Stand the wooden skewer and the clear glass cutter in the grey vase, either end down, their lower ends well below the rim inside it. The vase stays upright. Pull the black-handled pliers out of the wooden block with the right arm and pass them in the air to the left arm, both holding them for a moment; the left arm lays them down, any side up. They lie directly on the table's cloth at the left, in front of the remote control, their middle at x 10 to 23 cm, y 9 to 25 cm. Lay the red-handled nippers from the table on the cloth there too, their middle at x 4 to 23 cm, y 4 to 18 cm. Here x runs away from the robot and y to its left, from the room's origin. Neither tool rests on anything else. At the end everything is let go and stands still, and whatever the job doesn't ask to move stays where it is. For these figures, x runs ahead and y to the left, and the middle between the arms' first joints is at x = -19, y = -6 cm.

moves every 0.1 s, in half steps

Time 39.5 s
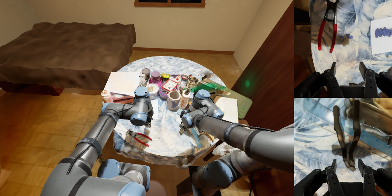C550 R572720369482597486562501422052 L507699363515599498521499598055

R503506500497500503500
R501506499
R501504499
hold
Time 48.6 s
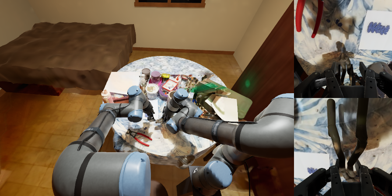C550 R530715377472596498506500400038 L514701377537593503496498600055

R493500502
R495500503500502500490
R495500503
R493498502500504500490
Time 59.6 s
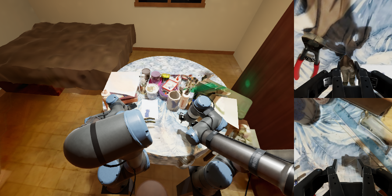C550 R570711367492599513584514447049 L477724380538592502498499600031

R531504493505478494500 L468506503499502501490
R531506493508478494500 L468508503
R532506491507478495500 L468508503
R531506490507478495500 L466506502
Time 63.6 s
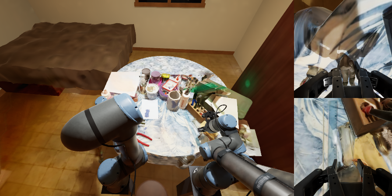C550 R602720360495595530598500518049 L458731381538593501499500600031

R504506498
R503506500
R503504500
hold
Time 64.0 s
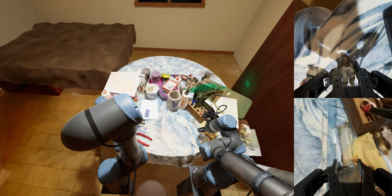C550 R602721360495595530598500518049 L458731381538593501499500600031

hold
hold
hold
R500502497499506501500 L500498500499500499531
R497502497499514501500 L500498500499500499531
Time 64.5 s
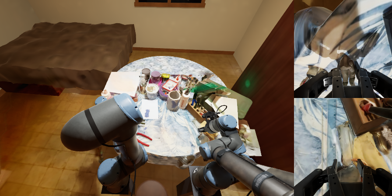C550 R602721360495595530599500516049 L458731381538593500499500600036

R496502496497518500500 L500498500499500499531
R496500496499518499500 L500500500500500500523
R497498497499514499500 L500500500500500500511
R497498497500516500500
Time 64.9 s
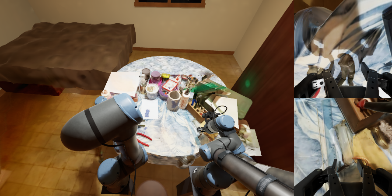C550 R602722359499596529600500505049 L458730381538593500499500600062

R497500497499516501500
R494500497499520501500
R496500496497520500500
R496498499500514500500
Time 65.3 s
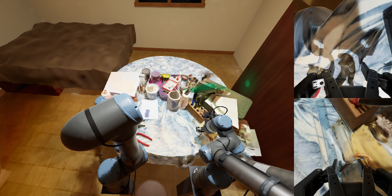C550 R601722358501596528600501493049 L458731381538593500499500600062

R497498500500512500500 L500498500
R497498500500512500500 L500496500
R497500497499516499500 L500494500
R496498499500516500500 L500492500
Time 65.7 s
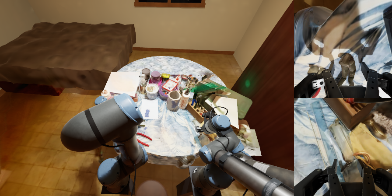C550 R601722358504596528599500484049 L458730381538592500499501600062

R496498499500518500500 L500492500
R497498500500512500500 L499494501
R497498500500508500500 L499496501
R497498500500508500500 L499496501
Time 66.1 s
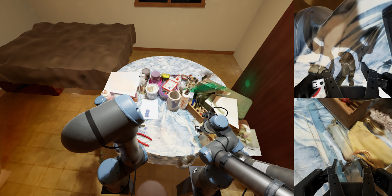C550 R600722358506596527597500477049 L458729381538592500499500600062

R496498499499510501500 L500494500
R496498499500512500500 L500492500
R497498500500510500500 L500492500
R497498500500510500500 L499494501
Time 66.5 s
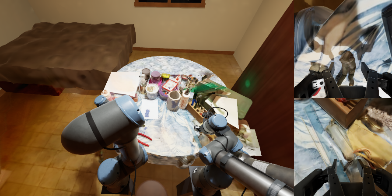C550 R600722357508596526595500470049 L458728381538592500499500600062

R499500499499510501500 L499494501
R499500499499508501500 L499494501
R499500499500508500500 L499494501
R497500500499506499500 L499494501
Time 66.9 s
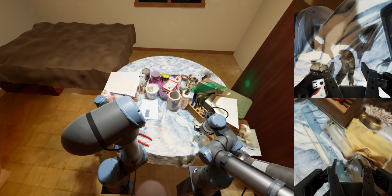C550 R600722357509596525594500465049 L458727381538592500499501600063

R497500500500508500500 L500494500
R497500500500506500500 L500492500
R499500499500506500500 L500494500
R499500499499506499500 L499494501
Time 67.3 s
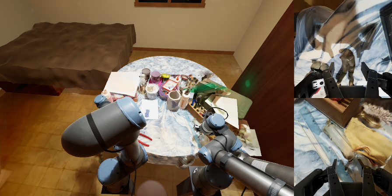C550 R599722357510597524592500461049 L458726381538592500499500600063

R499500499500508500500 L499494501
R497500500500506500500 L499494501
L500494500
R500502500500502500500 L500494500
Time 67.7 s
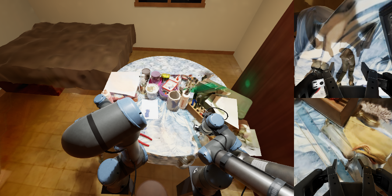C550 R599722356511597524591500458049 L458726381538592500499500600063

L500492500
R499500501500504500500 L499492501
R500502500 L499492501
L499494501
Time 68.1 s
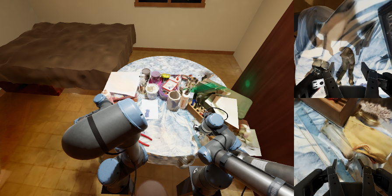C550 R599722357511597523590500457049 L458724381538592500499500600063

R499502501500504500500 L500494500
L500494500
L500494500
R500502500 L499494501
